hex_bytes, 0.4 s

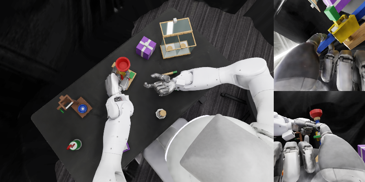R 69 816 218, -66 -74 7, 59 -46 66, 40, tips -48 -72 200, -46 -121 199, -22 -77 98, -3 -78 93, 16 -85 82. L -63 790 271, 43 46 78, -87 0 49, 15, tips -45 80 194, -46 102 193, -28 75 100, -8 77 94, 9 86 86. Camera 996, 0 98 19, 100 0 0

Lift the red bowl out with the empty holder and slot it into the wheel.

8008008008008008008FD80080080080080080080080080080080080080080080080384E7FE800800800FFF800800800800800800800800800800800800800800800
